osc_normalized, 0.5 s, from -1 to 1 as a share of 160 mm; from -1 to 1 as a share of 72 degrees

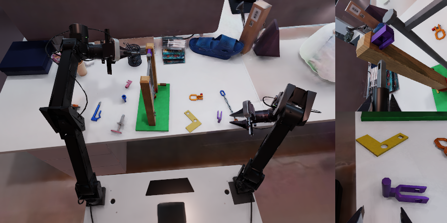R 285 -317 49, 20 91 -37, 98 -20 3, 32. L 491 135 306, 27 -89 -37, -73 7 -68, 15. Camera -145 8 863, 52 -3 -85, -8 -100 -2

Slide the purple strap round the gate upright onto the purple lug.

[-0.004, 0.031, -0.013, 0.006, 0.011, 0.002, 0.24, 0.000, 0.000, 0.000, 0.000, 0.000, 0.000, 1.00]
